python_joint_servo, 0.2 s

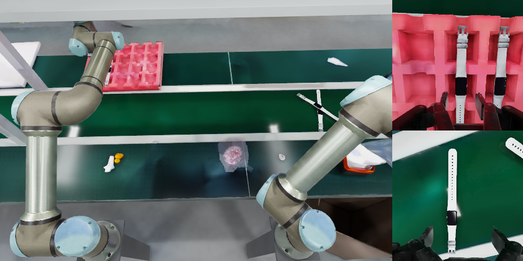R joints 39 -51 76 -129 -83 -30, 620 -873 102, 24 -8 -97, 32 95 0, 88. L joints 89 -29 36 -105 -90 -2, 900 486 95, 14 1 -99, -2 100 0, 45. Camera -99 -4 1026, 51 0 -86, -2 -100 -1
right.servo_j([0.683, -0.884, 1.330, -2.246, -1.443, -0.531])
right.gripper.move(0.088)
left.servo_j([1.548, -0.514, 0.628, -1.836, -1.571, -0.028])
left.gripper.move(0.045)

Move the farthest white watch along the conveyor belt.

right.servo_j([0.678, -0.817, 1.301, -2.279, -1.456, -0.519])
